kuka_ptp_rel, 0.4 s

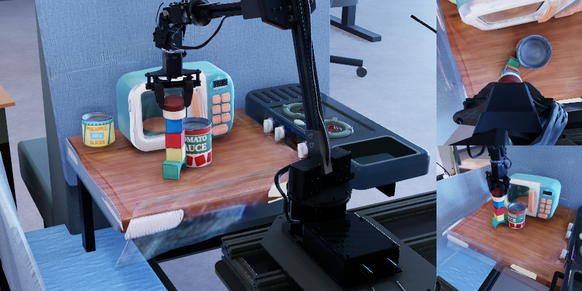R joints 17 15 -1 0 73 26, 350 106 150, 3 1 -100, -16 -99 -2, 41. Camera -889 554 638, 84 -36 -40, -40 -92 0

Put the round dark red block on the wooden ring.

PTP_REL {A1 -0.29, A2 -0.06, A3 0.33, A4 0.75, A5 -0.38, A6 -0.45}
GRIP(55.6)
